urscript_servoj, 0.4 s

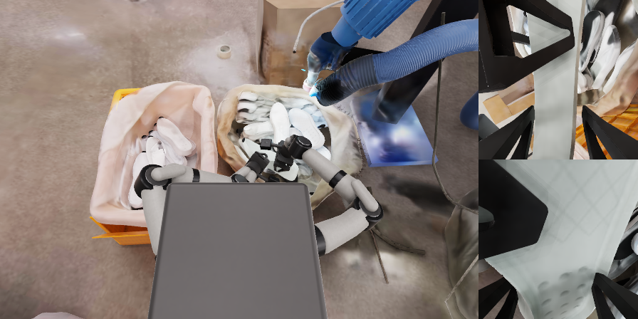R joints -62 58 -50 -112 12 53 -74, 459 -169 404, 0 26 -97, 97 -22 -5, 71. L joints -97 23 -97 -114 11 45 1, 452 -97 442, 76 -40 -52, -33 45 -83, 51. Camera -180 2 1426, 54 -1 -84, 1 -100 1
servoj([-1.0869, 1.0143, -0.8752, -1.9632, 0.2150, 0.9295, -1.2916]) # right
rq_move(54) # right
servoj([-1.6931, 0.3976, -1.7001, -1.9909, 0.1970, 0.7893, 0.0148]) # left
rq_move(111) # left

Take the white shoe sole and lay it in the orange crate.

rq_move(171) # right
servoj([-1.6923, 0.4002, -1.6991, -1.9909, 0.1966, 0.7892, 0.0124]) # left
rq_move(255) # left
